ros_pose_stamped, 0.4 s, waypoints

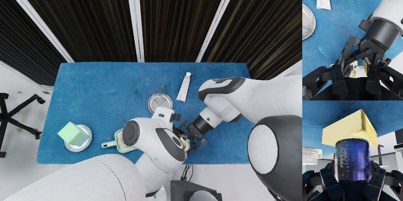R 268 -160 80, -58 67 -47, -76 -65 2, 64. L 314 -140 146, 18 -55 -82, -40 -80 45, 40. Camera 166 -11 845, 39 -1 -92, 0 -100 1
right_pose: {position: {x: 0.2684, y: -0.1596, z: 0.0798}, orientation: {x: -0.776, y: 0.364, z: 0.471, w: 0.208}}
right_gripper: {position: 0.0644}
left_pose: {position: {x: 0.3136, y: -0.1396, z: 0.1456}, orientation: {x: 0.938, y: -0.170, z: 0.146, w: 0.265}}
left_gripper: {position: 0.0400}

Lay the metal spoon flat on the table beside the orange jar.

right_pose: {position: {x: 0.2694, y: -0.1605, z: 0.0744}, orientation: {x: -0.786, y: 0.354, z: 0.462, w: 0.208}}
right_gripper: {position: 0.0244}
left_pose: {position: {x: 0.3134, y: -0.1393, z: 0.1452}, orientation: {x: 0.938, y: -0.170, z: 0.146, w: 0.264}}
left_gripper: {position: 0.0364}
